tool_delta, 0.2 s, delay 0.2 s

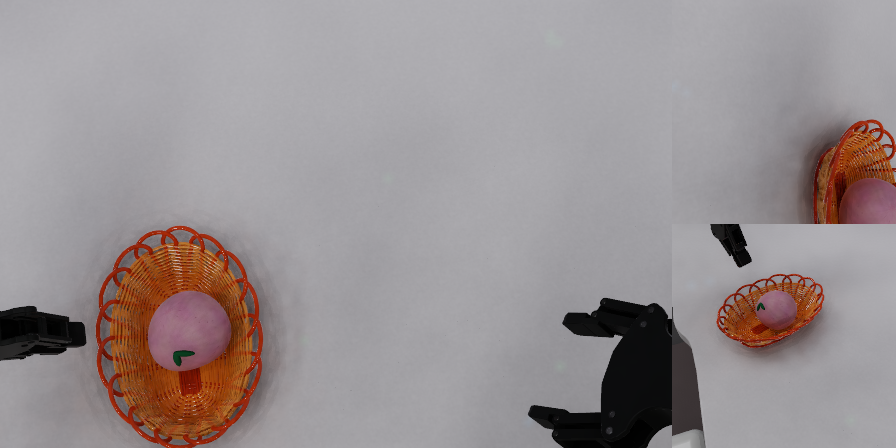R 150 615 149, -59 76 27, 42 0 91, 61. L -204 697 193, 60 78 21, 78 -62 6, 18. Camera 781, 0 93 38, 100 0 0

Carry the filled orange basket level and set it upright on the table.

R499500500500500500501 L501501480501500500501
